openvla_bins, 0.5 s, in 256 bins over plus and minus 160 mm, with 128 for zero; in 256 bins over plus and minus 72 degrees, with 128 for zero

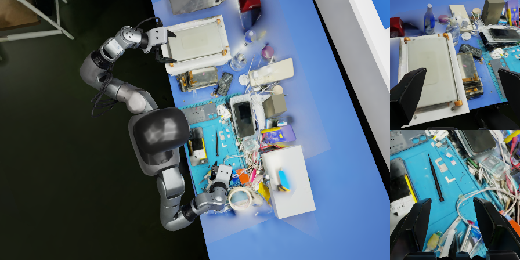R 112 139 1114, 18 -65 74, 97 26 -1, 47. L -74 -283 967, 83 4 56, 0 100 -8, 82. Camera 1225, -1 -5 -100

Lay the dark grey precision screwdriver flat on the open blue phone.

118 94 163 119 126 103 96 128 128 128 128 128 128 255
